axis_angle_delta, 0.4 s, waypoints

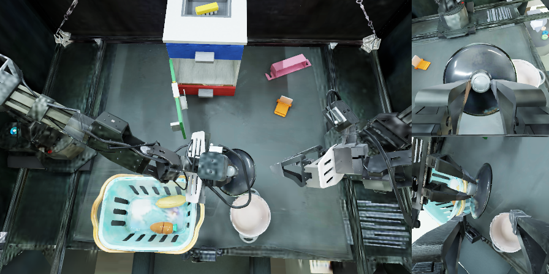R -119 -149 273, 21 70 -68, 42 -69 -59, 50. L -120 -42 199, 4 -80 -60, -99 7 -15, 24. Camera -244 3 777, 34 2 -94, 3 -100 -1

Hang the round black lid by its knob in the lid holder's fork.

right position: 4.4 7.1 5.1; rotation: 0.94 -0.03 -0.33 6.9; gripper: 3.7
left position: 3.9 4.0 3.6; rotation: -0.97 -0.14 0.20 13.9; gripper: 0.0
